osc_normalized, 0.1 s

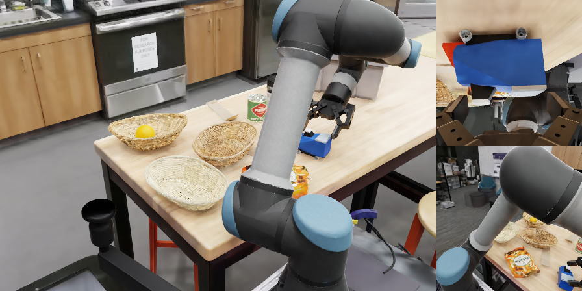R 256 -377 74, -14 86 -50, -99 -16 0, 85. Camera -331 629 701, 60 -61 -51, -71 -70 0

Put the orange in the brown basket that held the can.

[0.004, -0.011, 0.072, 0.000, 0.000, 0.000, -1.00]
